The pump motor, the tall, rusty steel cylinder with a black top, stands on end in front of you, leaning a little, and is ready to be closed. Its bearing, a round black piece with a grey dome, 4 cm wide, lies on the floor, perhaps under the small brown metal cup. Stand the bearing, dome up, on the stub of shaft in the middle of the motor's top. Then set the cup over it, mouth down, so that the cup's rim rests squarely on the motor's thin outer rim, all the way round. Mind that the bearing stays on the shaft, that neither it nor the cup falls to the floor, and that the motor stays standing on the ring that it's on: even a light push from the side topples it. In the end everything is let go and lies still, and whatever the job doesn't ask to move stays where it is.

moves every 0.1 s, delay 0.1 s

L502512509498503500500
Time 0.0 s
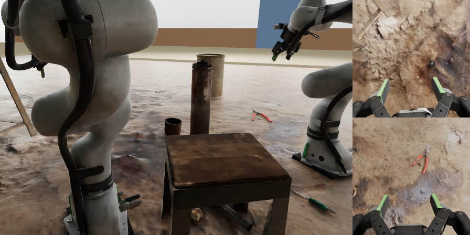C518 R631540608481587545590498543091e681498466 L390542499480589541592502540091e467497372

L505524518497505499500
L507534526495508499500
L507530525495507499500
L508531528495508499500
L508532530495509499500
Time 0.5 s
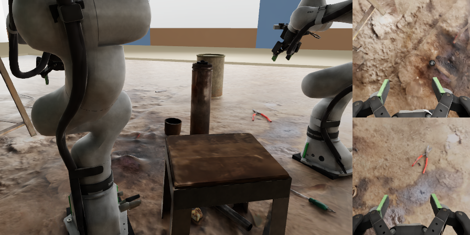C518 R631540608481587545590498543091e681498466 L391551503483591539593503536091e463492375

L509536532494510499500
L508529527495508499500
L509531527495508498482
L509532528495509498482
L510535531495510498485
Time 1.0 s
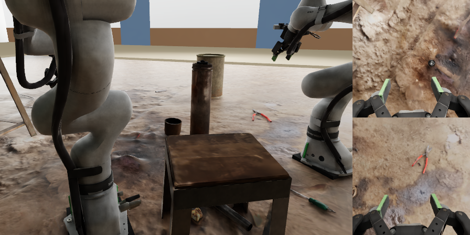C518 R631540608481587545590498543091e681498466 L393563512486593534596504527083e455483385

L509527526496508498495
L510530525495508498493
L512532525495509498493
L514536527494510498495
L512528523495508498500
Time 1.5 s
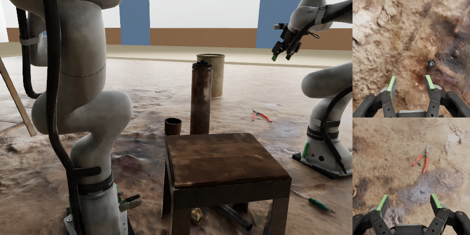C518 R631540608481587545590498543091e681498466 L396576518490595530598505517066e448476396

L513531521495508497500
L515533519495509497500
L518538518495510497500
L515530516496508498500
L516532512495508498500
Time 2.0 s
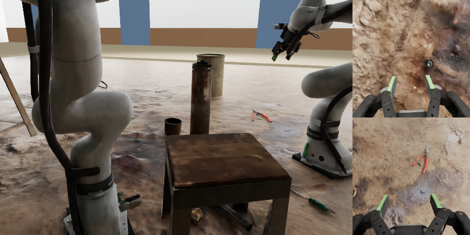C518 R631540608481587545590498543091e681498466 L402589522494597524600504507066e442472409

L518534509495508498500
L522538507495509498500
L518530507496507498500
L520532504496507498500
L522534501496508498500
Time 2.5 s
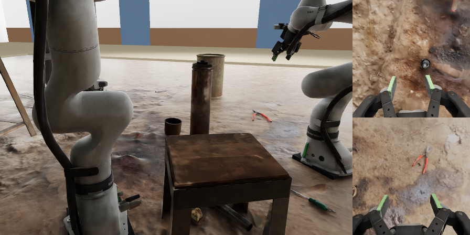C518 R631540608481587545590498543091e681498466 L408601523497598518600503498066e438470421

L525537499496509498500
L522532499496507498500
L520529499496507499500
L517525500497506499500
L515522500498505499500
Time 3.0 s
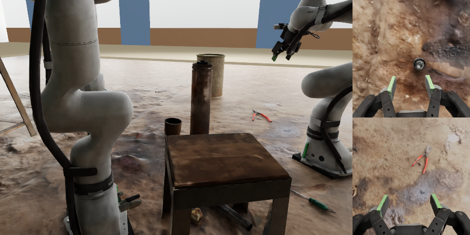C518 R631540608481587545590498543091e681498466 L415614522500599512599502488066e436471432

L514519500498505499500
L512516500499504499500
L511513501499504499500
L510511501499503499500
L510510501499503499500
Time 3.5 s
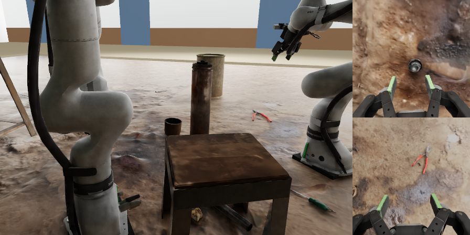C518 R631540608481587545590498543091e681498466 L418619521501599510599501484066e435471438

L510509502499503499500
L510509502499503499500
L508507503
L506504503
L505502504
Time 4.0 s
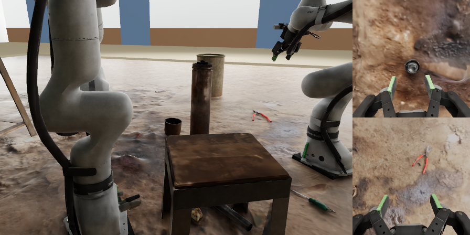C518 R631540608481587545590498543091e681498466 L420622520501600508598500482066e435472441

L504501504
L504500505
L504500505
L504500504
L503500504
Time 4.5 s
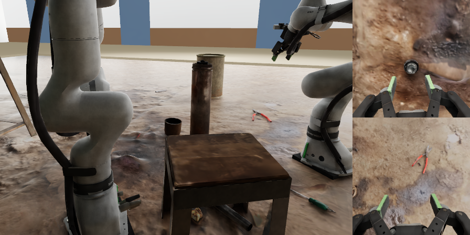C518 R631540608481587545590498543091e681498466 L420622520502600508598500481066e435472442

L501501503
hold
hold
hold
hold
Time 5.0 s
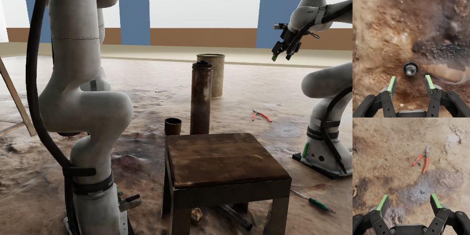C518 R631540608481587545590498543091e681498466 L421623521502600508598500481066e436472443

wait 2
L500509500503500500500
L500516501504500500500
L501523499504500501500
L502520496
L502518496
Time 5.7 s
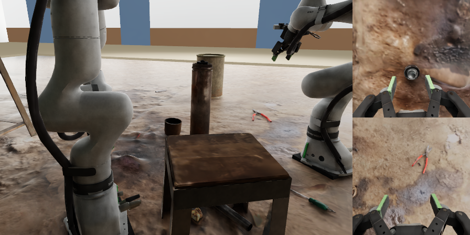C518 R631540608481587545590498543091e681498466 L421626523502599513598500481066e435473447

L502515498
L501512499
L501508499
L500508500
L500508502
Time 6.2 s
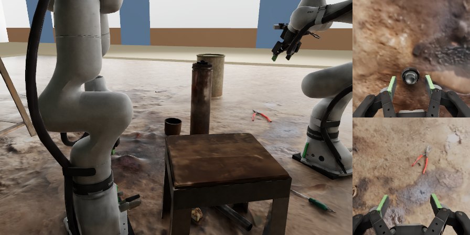C518 R631540608481587545590498543091e681498466 L421631522501599513598501481066e436475453

L499509502
L498510502
L497508502
L496505501
L496502501
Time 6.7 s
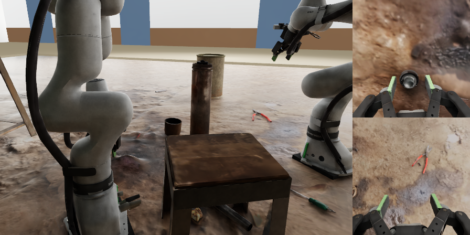C518 R631540608481587545590498543091e681498466 L422634522501599513598501481066e435477457

L497500501
L497499501
L497499500
L497500500
L498500500
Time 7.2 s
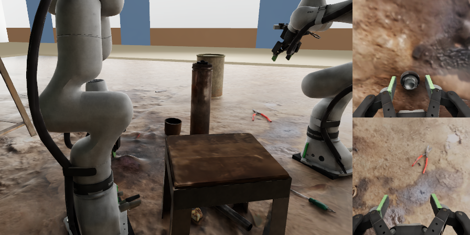C518 R631540608481587545590498543091e681498466 L422634523501599513598501481066e435477457

hold
hold
hold
hold
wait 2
L500500500500500500460
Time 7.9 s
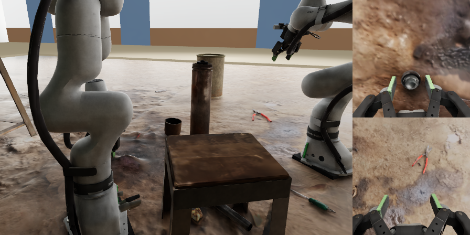C518 R631540608481587545590498543091e681498466 L421634523501599513598501481066e435477457

L500500500500500500460
L500500500500500500460
L500500500500500500460
L500500500500500500460
L500500500500500500460
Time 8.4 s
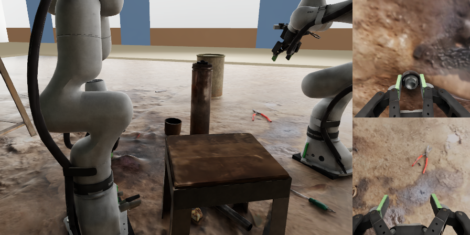C518 R631540608481587545590498543091e681498466 L421634523501599513598501481042e435477457

L500500500500500500460
L500500500500500500460
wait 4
L500476500
L501453500
L510432502
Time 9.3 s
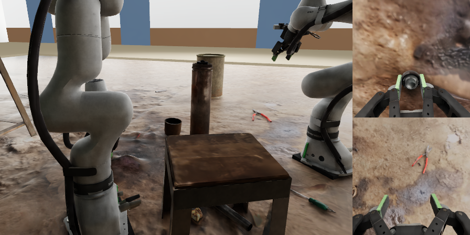C518 R631540608481587545590498543091e681498466 L421633523501599513598502480042e435476455

L521418503
L535415503500498499490
L544419502499498499490
L549426503498498500490
L550431504497498501490
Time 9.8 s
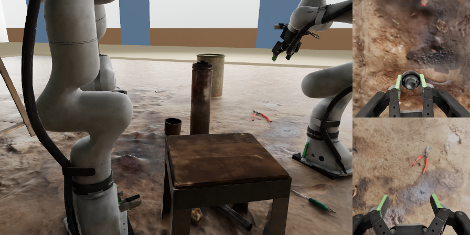C518 R631540608481587545590498543091e681498466 L429608528502599513598500480042e438471432

L549434506496498502490
L547435507496498502490
L545436508496498502490
L544436509497498502490
L544437509497498502490
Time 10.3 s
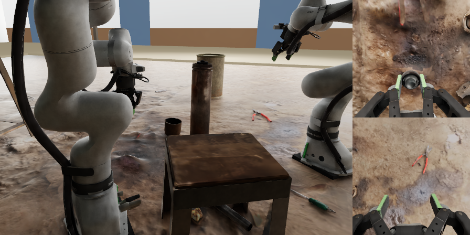C518 R631540608481587545590498543091e681498466 L448585533503599510598499479042e441470418

L545437510496497502490
L546437510496497502490
L546436511496497502490
L546437512496497502490
L546438514495497502490
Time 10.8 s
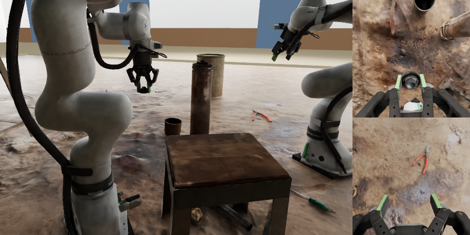C518 R631540608481587545590498543091e681498466 L466562538502600508598500478042e443471417

L546440516495496501490
L546440518495496501490
L546440519495496502490
L546440519495496502490
L547441521495496502490
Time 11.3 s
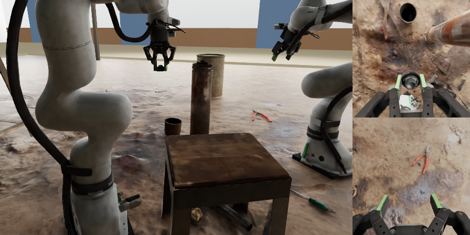C518 R631540608481587545590498543091e681498466 L485539542503600505598499478042e445470425

L547442522495496503490
L543453524496496504490
L541463525497496504490
L537473524497496504490
L537482524498496504490
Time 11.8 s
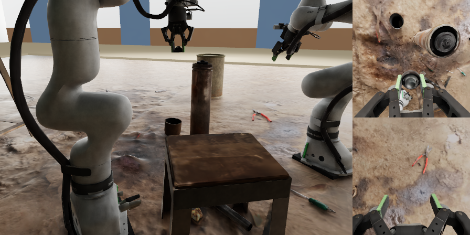C518 R631540608481587545590498543091e681498466 L503521547503600502597497478042e448472440

L538488524499496504490
L535492522499496504490
L534497520499495504490
L531499519500495504490
L527500518500495504490
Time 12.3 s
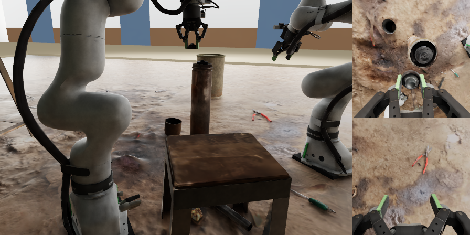C518 R631540608481587545590498543091e681498466 L518520553503600500597497478042e453477455

L523499516501496503490
L515497512501496503490
L508500509501496504490
L504501507501495504490
L502503505502495504490
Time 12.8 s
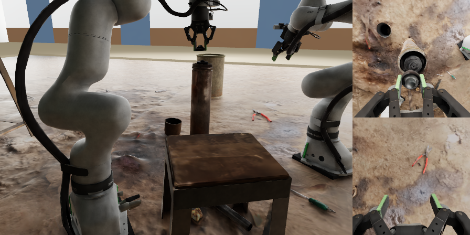C518 R631540608481587545590498543091e681498466 L526522557504600499597496478042e457482463

L502504504502496504490
L502504504502496504490
L503504505503496504490
L503505505503496504490
L502503505503496504490
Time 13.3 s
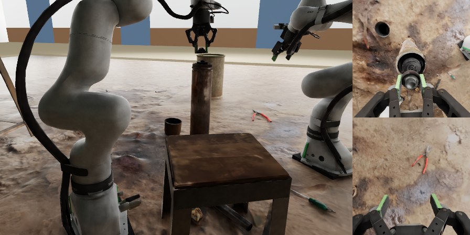C518 R631540608481587545590498543091e681498466 L527525558503600497597496478042e458483465

L501501505503496504490
L500499505504496503490
L499498505504496503490
L499497505504496503490
L498497504503496504490
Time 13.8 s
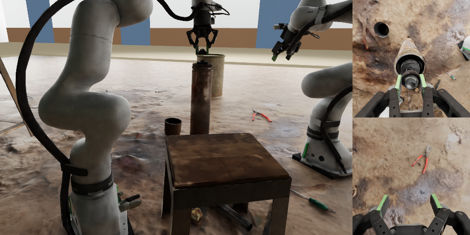C518 R631540608481587545590498543091e681498466 L528526558503600497598497478042e458484465

L499497503503497503490
L500497502502498502490
L500498502
L499498502
L498499501
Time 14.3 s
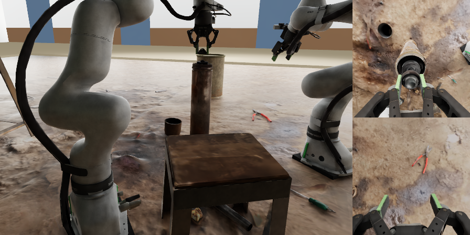C518 R631540608481587545590498543091e681498466 L528525559500600500598500481042e459484465

hold
hold
hold
hold
hold
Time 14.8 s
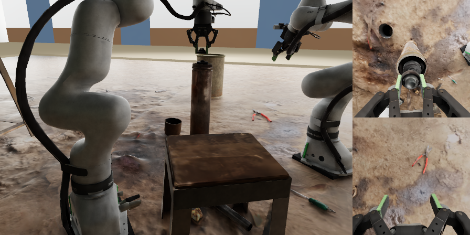C518 R631540608481587545590498543091e681498466 L528525559500600500598500481042e459484465

hold
L501506498500500500490
L502510498501500501490
L502513497502500501490
L502512498
L500512498
L498511498
L497509498
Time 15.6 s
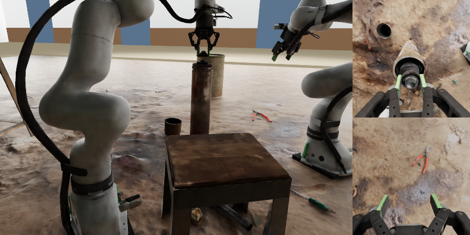C518 R631540608481587545590498543091e681498466 L529528559500600500598500480042e459484465

L496509497
L495510497
L495508497
L494505496
L494503496
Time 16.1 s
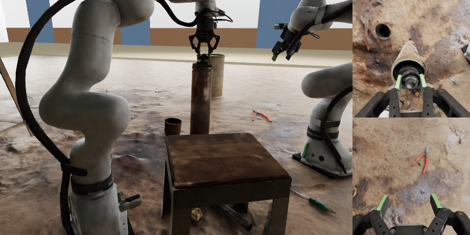C518 R631540608481587545590498543091e681498466 L530531559500600500598500480042e459484465

L494501496
L494501496
L494501496
L493502495
L494504495
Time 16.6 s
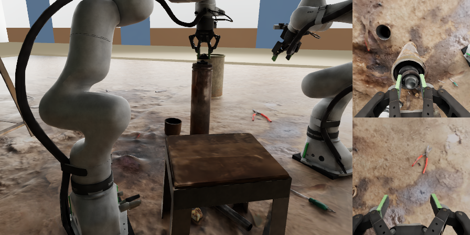C518 R631540608481587545590498543091e681498466 L530531559500600502598501481042e459483464

L495505497
L497506499
L500504500
L501502501
L502500500
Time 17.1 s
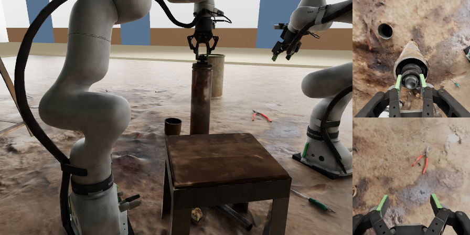C518 R631540608481587545590498543091e681498466 L528532558499600503598502482042e458481462

L502500500
L502500500
L502500500
L502500500
L502500500
L502500500
L502500501
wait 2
L501500501500500500526
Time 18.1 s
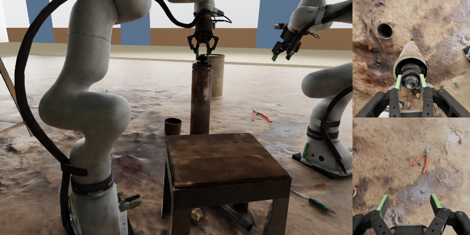C518 R631540608481587545590498543091e681498466 L528532558499600503598502482042e458481462

L501500501500500500526
L501500501500500500526
L501500501500500500519
L501500501500500500510
hold
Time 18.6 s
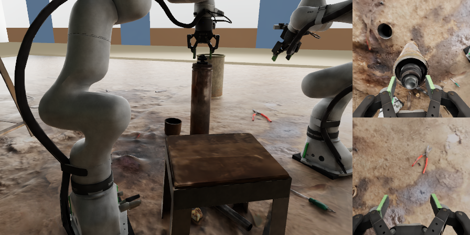C518 R631540608481587545590498543091e681498466 L528532558499600502598502482067e458481462

hold
hold
hold
hold
hold
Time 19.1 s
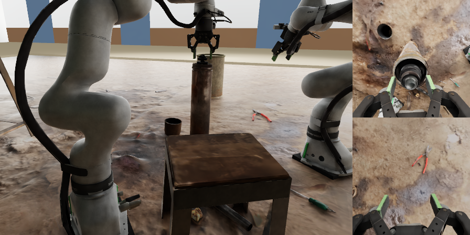C518 R631540608481587545590498543091e681498466 L529532558499600503598501481068e458482462

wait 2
L500494500
L500487500
L497466502
L494448505
L483457514500498500493
L475474522500496500493
L468494528499495500495
